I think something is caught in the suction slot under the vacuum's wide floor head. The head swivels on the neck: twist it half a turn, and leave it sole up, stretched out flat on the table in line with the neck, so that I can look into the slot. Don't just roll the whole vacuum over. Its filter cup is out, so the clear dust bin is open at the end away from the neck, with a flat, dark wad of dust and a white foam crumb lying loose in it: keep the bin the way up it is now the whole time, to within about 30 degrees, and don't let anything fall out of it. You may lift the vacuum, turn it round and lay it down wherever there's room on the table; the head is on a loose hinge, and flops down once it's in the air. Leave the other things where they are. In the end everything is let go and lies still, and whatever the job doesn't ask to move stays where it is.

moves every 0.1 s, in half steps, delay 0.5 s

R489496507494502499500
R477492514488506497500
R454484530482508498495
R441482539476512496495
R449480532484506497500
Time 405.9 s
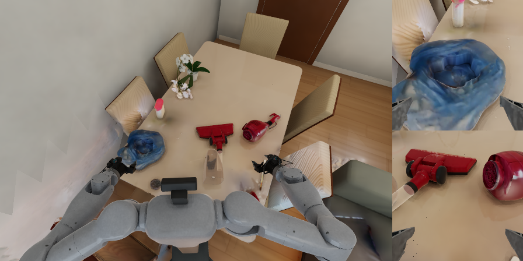C557 R588773375467560573592501540082e607690264 L410771372517559579598502478083e379708250

R445484533482504498500
R445492537473512494500
R445486535484504497500
R445490535484502497492
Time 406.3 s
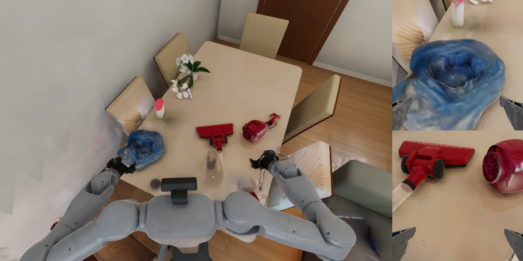C557 R583772379476572565595504531078e608691268 L410771372517559579598502478083e379708250

R445500537473510494492
R449494534484506497495
R447500537484504497495
R447510537473512494495
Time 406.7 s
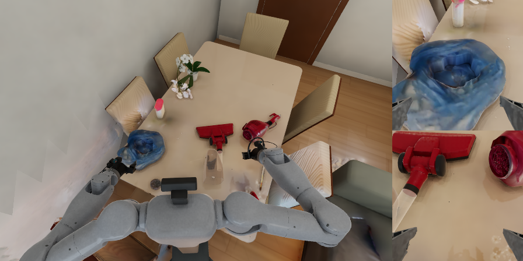C557 R573770385481581555597506525078e610694280 L410771372517559579598502478083e379708250

R449502534482504496500
R449508534484504497495
R449518536476512496500
R451516532480506496500
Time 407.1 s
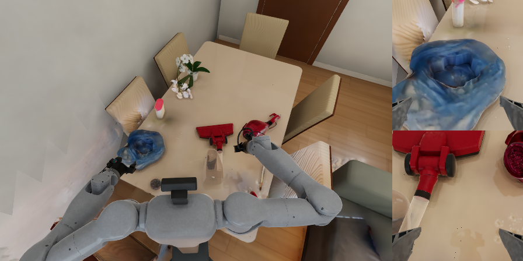C557 R565771390488590541599506515068e609696296 L410771372517559579598502478083e379708250

R451518532482506496495
R456526530480510496495
R454524530482506496500
R470516521488504497500e458488552
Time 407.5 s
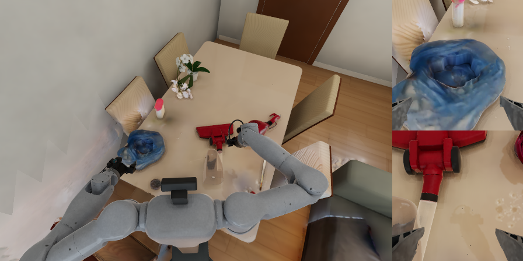C557 R555773396493596526600505506062e604698314 L410771372517559579598502478083e379708250

R477514516492502497500e465488539
R483512517492504497500
R481512514492504499500
R485512509494502499500
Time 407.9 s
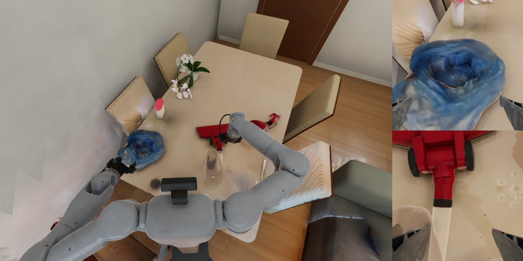C557 R547778402497599512600503500058e595698330 L410771372517559579598502478083e379708250

R490512505494502499500
R492510505494502499500
R492510505
R492510503496502498500
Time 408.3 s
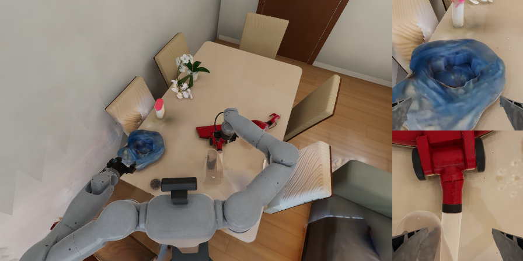C557 R542780405498600506600502497058e588697338 L410771372517559579598502478083e379708250

R492510503
R494508504496502498500
R496506500
hold
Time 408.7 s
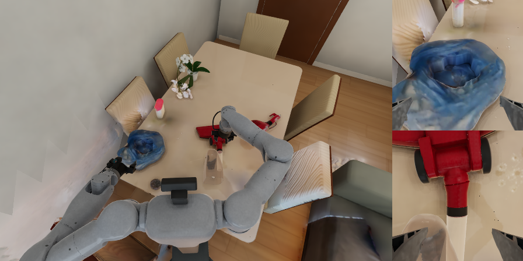C557 R540782406499600503600501496058e584698341 L410771372517559579598502478083e379708250

hold
hold
hold
hold
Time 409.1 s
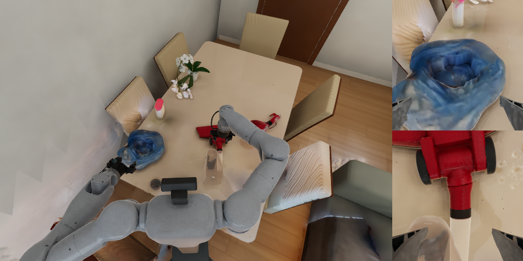C557 R539783407500600501600500494058e582698343 L410771372517559579598502478083e379708250

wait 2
R502516500
R504532498
R504554496500502500500
R504570496
R501552494
R499546494
R498546500
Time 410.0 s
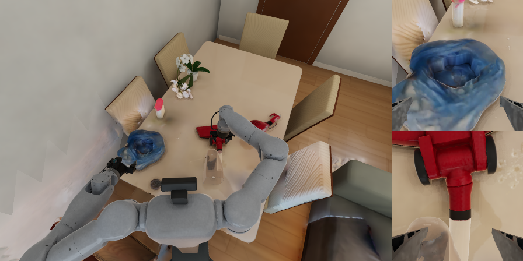C557 R540786406500600500600500494058e581700343 L410771372517559579598502478083e379708250

R498546498
R498530498
R498524498
R500524500e489498507
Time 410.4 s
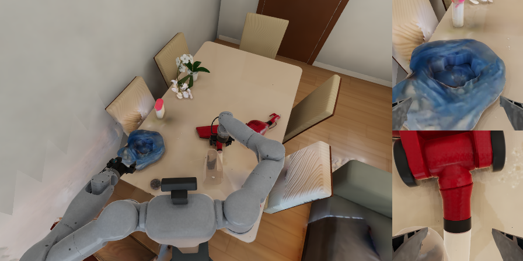C557 R540797406500600501600500494058e580705343 L410771372517559579598502478083e379708250

R500522500e489496509
R502512504
R498510504
R500508502
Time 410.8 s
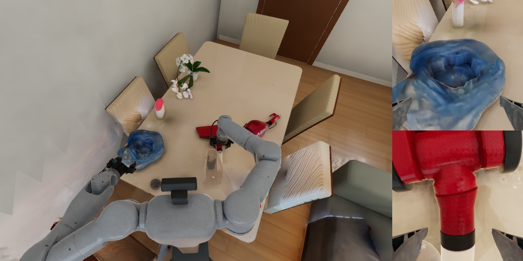C557 R540804406500600500600500494058e578708344 L410771372517559579598502478083e379708250

R500508500
R498508502
R498512500
R500512500
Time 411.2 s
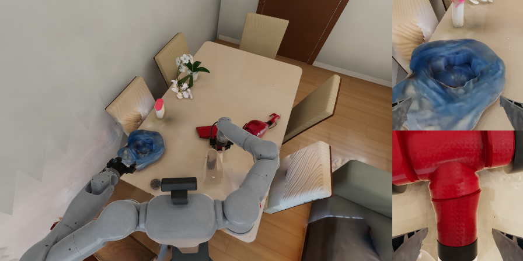C557 R540808406500600500600500493058e576708345 L410771372517559579598502478083e379708250

R500508500500500500460e494494504
R500502500500500500460e494492504
R500496504500500500460
R500496504500500500465
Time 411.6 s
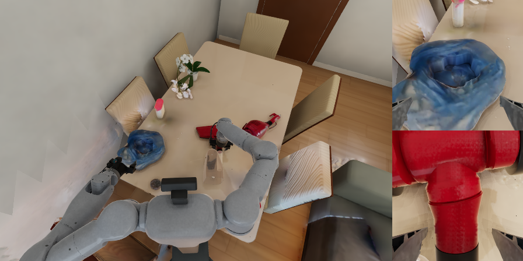C557 R540810406500600500600500493058e575709345 L410771372517559579598502478083e379708250

R500496504500500500465
R498496504502500500465
R498496502
R498498502
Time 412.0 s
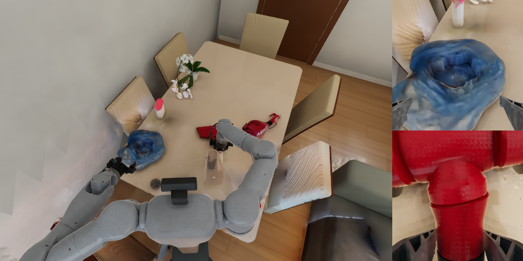C557 R540811405500600499600500493036e575709346 L410771372517559579598502478083e379708250

hold
hold
hold
hold
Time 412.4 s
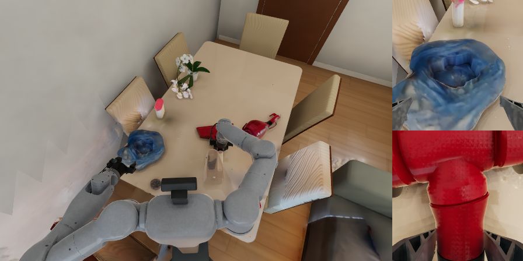C557 R540811406500600500600500493036e575709346 L410771372517559579598502478083e379708250

L504500502502502498500
R496498502500498500490 L506500501
R492498503500494500490 L512502503508506495500e509522493
R486498503500490502490 L521500508511510493500e509526493
R480498502500486502490 L525502512515512487500
R478498502500484500490 L535502513519516484500
R476498502500480500490e479486514 L541508513519518486500
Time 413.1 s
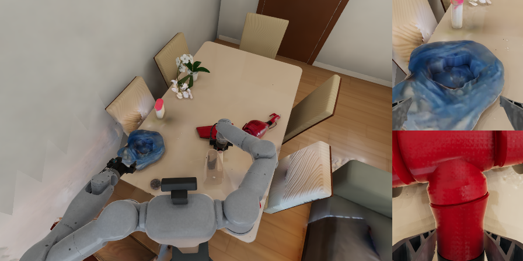C557 R540811406501600500600499494036e574708346 L411771372518558579597501478083e379708249

R474498502500476500490e477484516 L547508514521522484500
R478496504500474498490 L550508516521524484500
R476498502500476500490 L548512518521524486500
R478502500500474500490 L554510518519526486500
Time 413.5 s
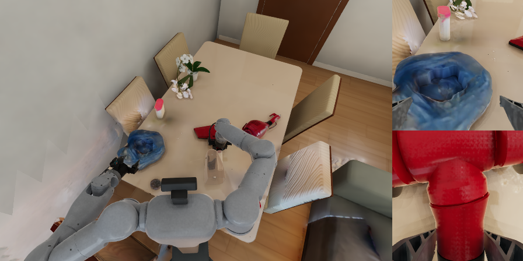C557 R537811406500600500600500503036e573708347 L417771374530546583595496468083e379711251

R480502498500472498490 L556512519519528488500
R484502495500472498490e477478514 L558510523519530490500
R483502493498470500490e475472514 L558510525517530491500
R492500495500466498490 L563506531517528491500
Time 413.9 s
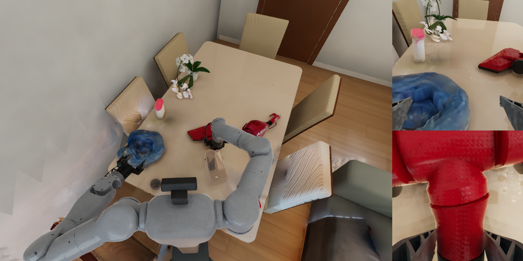C557 R533810407500600500598500521036e569706349 L428772377549527583587492451083e377714259

R489500493500464498490 L565510531517528493500
R493500493500480498490 L538504523510518495500
R495502488500480500490e481470510 L538506523506518499500
R497502486500468500490e477460512 L556514521508526501500
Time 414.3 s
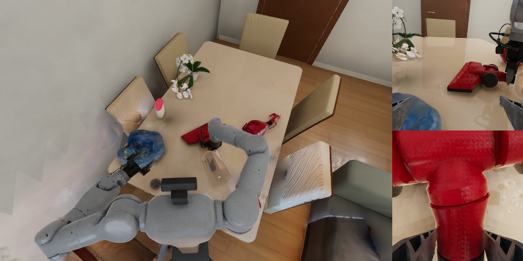C557 R529810406499600500591501541036e567704351 L441775380569513572573492432083e378724270

R503498492500476496490 L540506519506518499500
R501498490500478498490 L538508521504518504500
R503500484500468500490 L554520520503526510500
R503502484500480498490e486476505 L540510517502516506500
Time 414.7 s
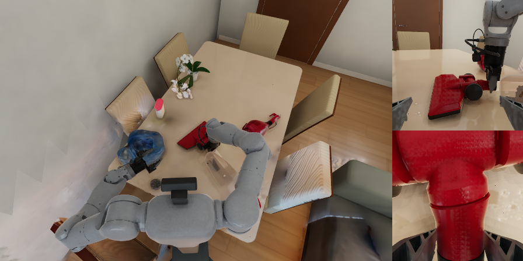C557 R527810405498600500582502557036e564701352 L451777384580507559559496420083e384737278

R507502483500480498490e486472505 L538508519501518510500
R510500481500466498490 L552524518497526516500
R514502473500464498490 L560520525498528520500
R516502473500468500490 L554520522496526522500
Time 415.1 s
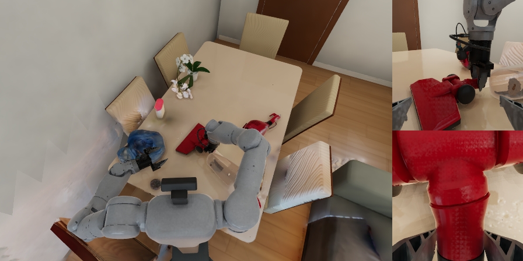C557 R527810403499600500568500574036e562695353 L461781386589508544544500410083e389743287

R510500481498482500490 L532506517499514512500
R515502483500486498490 L527508514497510512500
R514502481500482500490 L529520510494514519500
R514502479498484500490 L531510511497514516500
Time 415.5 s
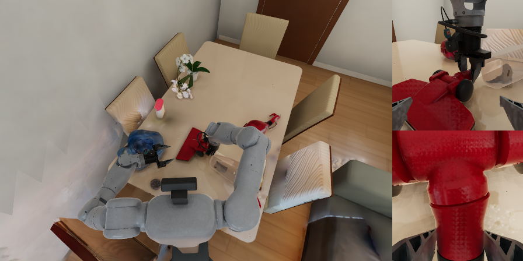C557 R529810399500600501552499586036e561691353 L471786389594519529529503404083e394746298

R511502489500490498490 L517504509499508508500
R509502489500492500490 L514504505499506508500
R509504487500490500490 L514510505497506510500
R511504487498492500490 L516506505497506510500
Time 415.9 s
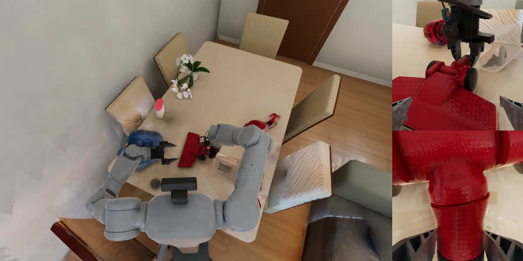C557 R531810396499600501539500592036e562688353 L477789392593531518518502402083e398746308

R509504487498494498490 L510506505499506508500
R507504489500494498490 L510504503499506506500
R505504492 L508504503499504506500
R507502491500494500490 L508504503499504506500
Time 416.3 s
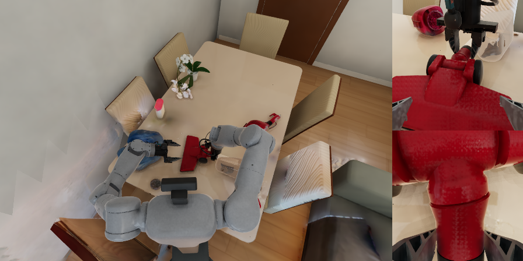C557 R532810394499600501532499595036e563687352 L481791393592538512512502401083e401745313

R509502491500494500490 L508504503499504506500
R507502491 L508502503499504506500
R505504494 L504500502
R504504496
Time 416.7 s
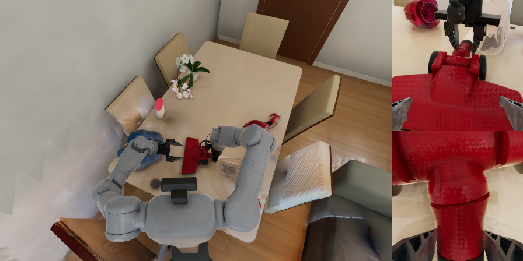C557 R533810392500600500528500596036e564686352 L483792394590544508509501400083e403744317

R504504498
R504504498
R504504498
R504502498
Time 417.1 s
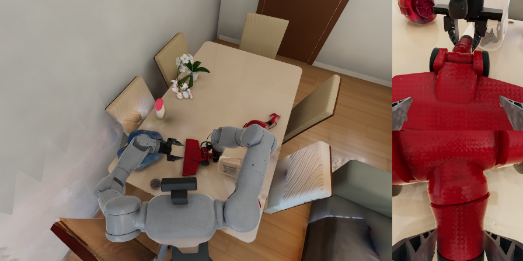C557 R534810391500600501525500597036e564686352 L484792394588547506507500400083e404744319

R502502498
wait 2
L516520503500508500500
L533538507500516500500
L549546508500516498500
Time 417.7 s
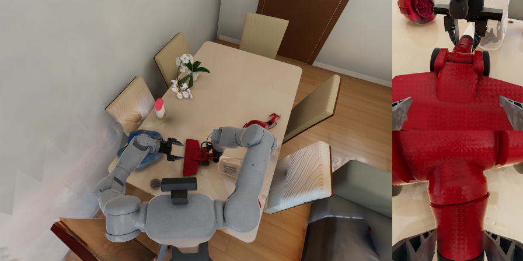C557 R534811391500600501525499597036e564686352 L484793394588547506507500400083e406744320

L553546508500512498500
L536530503500508500500
L538516501
L540514503
L534510497
L528502500
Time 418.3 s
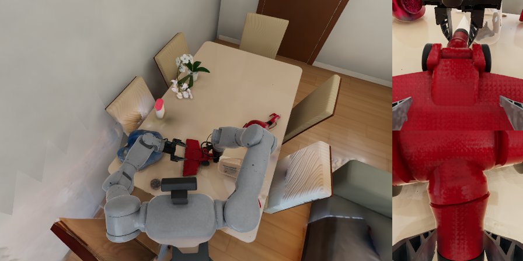C557 R534811391500600501525499597036e564686352 L492802395588547496496500400083e415744326

L526502500
L528500498
L522500498
L518500498
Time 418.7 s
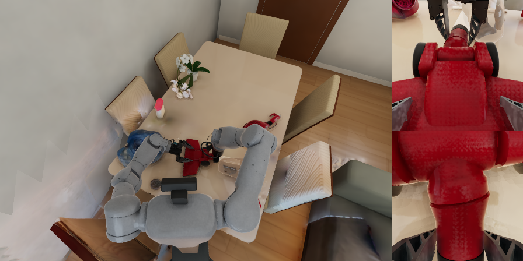C557 R534811391500600501525499597036e564686352 L499805395588547495494500400083e422745330

L514502499
L512504499
L510504499
L510506499
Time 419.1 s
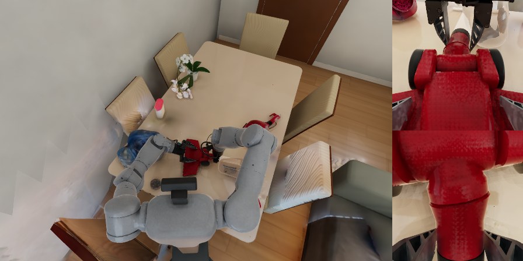C557 R534811391500600501525499597036e564686352 L504805395588547495494500400083e424745330

L510506499
L508508497
L506506498498500500460
R496498500 L502506500498500500460
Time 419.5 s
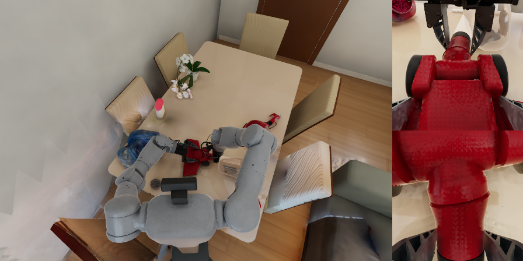C557 R534811391500600501525500597036e564686352 L506805395588546495494501400083e426745330

R494498501 L500506500500498500460
R492498499 L500506500500498502460
R492498499 L498506500500498502460
R492498499 L498506500
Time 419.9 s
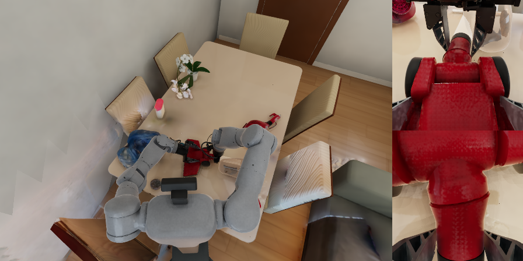C557 R535811391501600501526499597036e564686352 L508805394588546494493500400079e427745331

R492498499 L498504500
R492498499 L498504500
R492498499 L500506500
R492498499 L500506500
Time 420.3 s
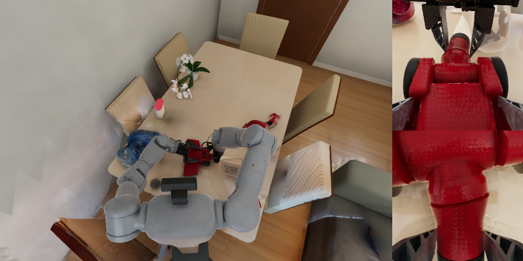C557 R536811391501600501526499597036e564686352 L508805394588546494493500400079e427745331

R494498499 L498504500
R494498499 L498504500
R492498499 L500504500
R494490501 L500496502
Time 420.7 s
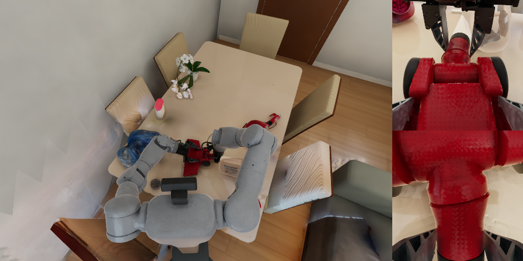C557 R536811391501600501526499597036e565685351 L508805394588547495494501400079e427745330

R494480501 L500486502
R494454501500498500490 L500460502506500498490
R494434501 L502442500514500495490
R494422504500496496490 L502434500523496492490
R494420504499494494490 L502434500531494489490
R492428505499492492490 L500444498533494489490
R492436505499492492490 L500452498535492489490
R490450503499494494490 L500464496529492492490
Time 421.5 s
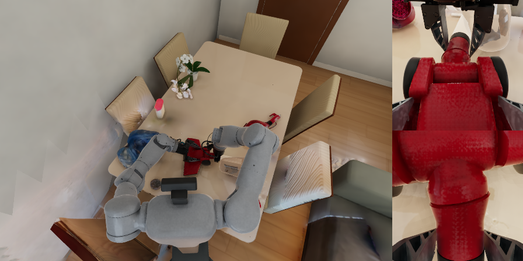C557 R536804391502600501525499597036e565680350 L508798394589546496493504400079e422746328

R490462501500494496490 L500474496521494492490
R490478501 L500486498512496495490
R492490499 L500496498
R492496499 L502498500
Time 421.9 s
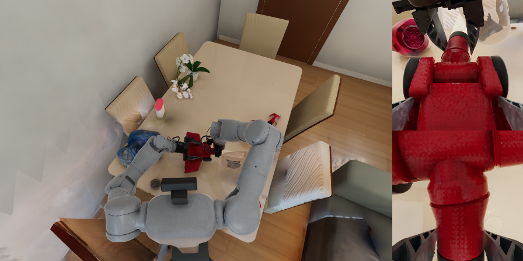C557 R537790392508600501521498598036e564671348 L509787394592539510499529404079e414748321

R492496499
R492496499
R492496499
R492496499
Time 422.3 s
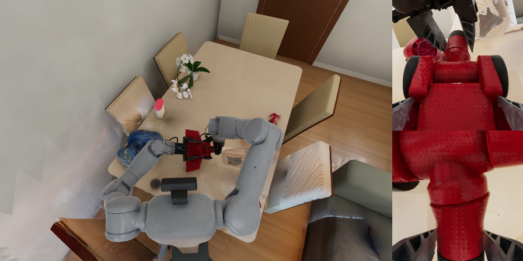C557 R536786392511599501518497598036e563667347 L508784394592535516502538408079e410749316

R492496499
R492488499 L504490500506500499490
R490482499 L504482498510500497490
R490472501500498498490 L504476496522496494490
R490466503500496496490 L504472496530492493490
R490462503500494496490 L503468492534490493490
R490464501500492498490 L503468492536490495490
R490466501500492498490 L503470490536490495490
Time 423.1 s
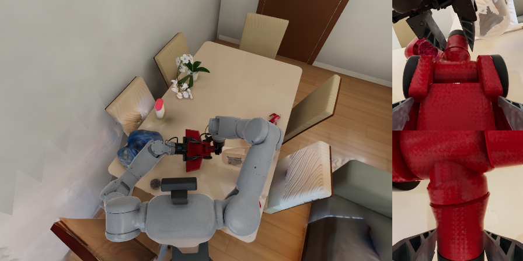C557 R536785392511599501518497598036e562666347 L508782394592534518502541409079e409750315

R490470501500492500490 L503472490536490497490
R490474499500492502490 L503476488536490499490
R490476499500492502490 L505476488536492501490
R490478499498494502490 L505480488534492501490
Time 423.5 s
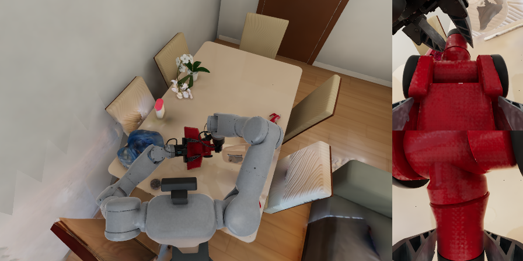C557 R536779393515599501515496599036e561663345 L508777393591525531509562422079e406751309

R490480499498494502490 L503482488534492501490
R490482497500494502490 L505486488536492501490
R492484499500494502490 L505486490536492503490
R492488497498494502490 L505490488534492503490
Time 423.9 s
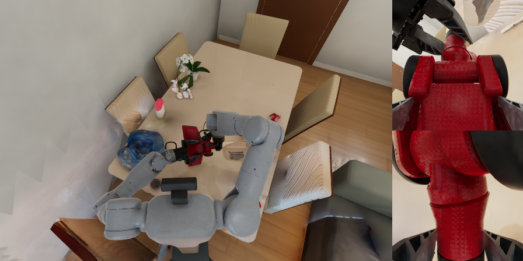C557 R536774393515599503510496599036e560659343 L508773392588515544514582444079e404752302

R492488497498494502490 L505492488534492503490
R492490499500494502490 L505494490534494503490
R492492499500494502490 L505496492534496503490
R492494497 L505498494535500505490
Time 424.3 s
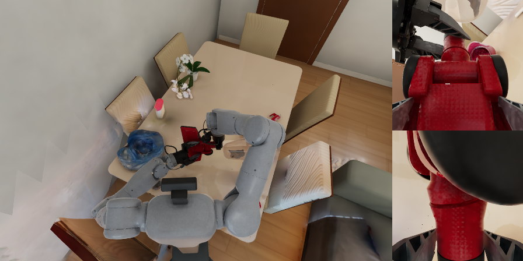C557 R536771393515599503506496600036e560657342 L508770391585504553514594470079e404754297

R492496497500496500490 L503500494535502505490
R492498499 L504502496535506507490
R492498499 L504502498535508509490
R492500499500496502490 L502502500535512511490
